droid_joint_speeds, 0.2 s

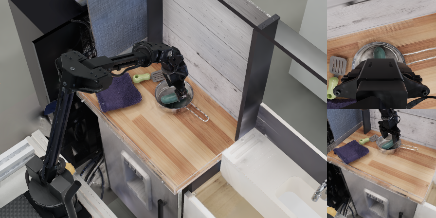R joints 10 25 6 -5 47 26, 394 50 50, 18 -5 -98, -23 -97 1, 42. Camera -195 -615 1212, 37 45 -81, 77 -64 -1

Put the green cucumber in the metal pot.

[0.02, -0.29, -0.06, -0.05, 0.32, 0.02, 0.00]
